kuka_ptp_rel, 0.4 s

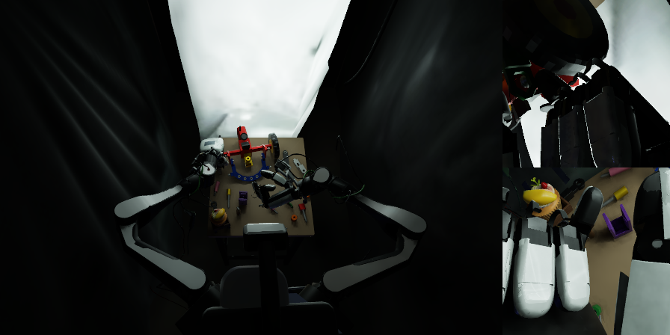R joints -13 -55 54 -116 58 -83, 387 4 203, 67 42 -61, 70 -63 34, 31, tips 49 99 62, 51 42 67, 27 74 -2, 39 71 -18, 48 69 -36. L joints 18 -64 62 84 44 -47, 537 149 101, 27 -59 -76, 95 31 10, 19, tips 33 -101 64, 36 -45 71, 25 -74 9, 40 -72 -4, 57 -69 -15. Camera -100 38 1163, 49 -1 -87, 1 -100 1

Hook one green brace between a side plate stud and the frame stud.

R: PTP_REL {A1 0.02, A2 0.39, A3 -0.34, A4 -0.32, A5 -0.31, A6 0.58}
R: GRIP(29.6)
L: PTP_REL {A1 -5.88, A2 5.16, A3 -9.74, A4 -5.94, A5 5.84, A6 2.19}
L: GRIP(0.0)
